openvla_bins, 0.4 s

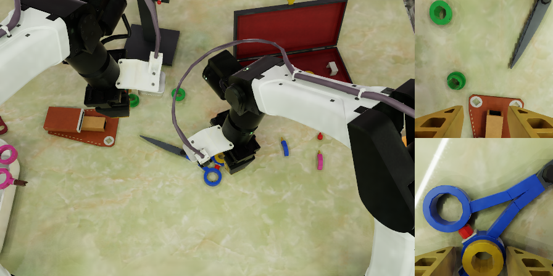R 33 36 747, -23 53 82, -52 -78 35, 41. L -156 -74 689, 17 34 93, -1 94 -34, 36. Camera 707, 4 -42 -91

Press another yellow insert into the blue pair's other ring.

138 110 114 129 138 154 116 128 128 128 128 128 128 98
